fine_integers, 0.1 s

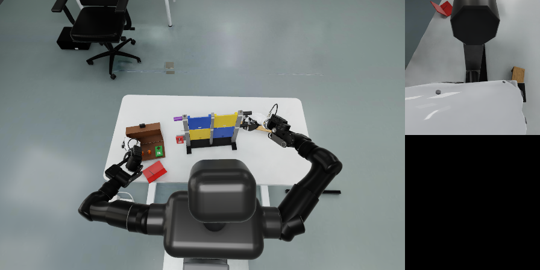R 504 -164 182, -9 76 -65, 99 12 0, 18, tips -54 118 196, -56 174 188, -64 128 153, -84 130 144, -104 131 134. L 390 440 63, -1 13 -99, 100 5 -1, 18, tips 38 129 191, 45 178 196, 56 130 159, 76 134 150, 96 137 141. Camera -93 30 1190, 47 2 -88, 3 -100 -1
50378,-16425,18233,-15854,-17940,-7355,1756,-5408,11834,19588,-5591,17370,18762,-6351,12826,15258,-8402,13050,14429,-10352,13090,13390,39029,43982,6306,-20942,-22001,-1321,1763,3826,12933,19081,4482,17801,19559,5565,13041,15902,7567,13434,15005,9560,13747,14100

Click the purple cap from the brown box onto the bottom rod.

50386,-16437,18231,-15878,-17935,-7371,0,-5406,11789,19594,-5593,17344,18765,-6350,12826,15257,-8402,13049,14428,-10352,13090,13390,39137,44105,6955,-20934,-22013,-1437,0,3826,12930,19082,4482,17803,19559,5565,13040,15902,7567,13434,15005,9560,13747,14099
